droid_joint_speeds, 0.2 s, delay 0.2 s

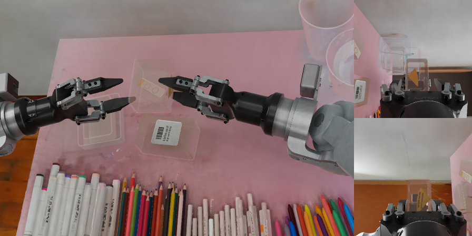R joints -16 57 -63 53 124 -29 -57, 489 7 181, 26 97 0, 0 0 -100, 50. L joints 5 -53 88 -51 -135 28 70, 483 84 183, 27 -96 0, 0 -1 100, 70. Camera 145 -205 871, 37 25 -89, 10 -97 -23

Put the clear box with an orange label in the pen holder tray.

[0.00, 0.00, 0.00, 0.00, 0.00, 0.00, 0.00, 0.60, 0.00, -0.04, -0.01, 0.00, -0.03, -0.01, -0.04, 0.32]
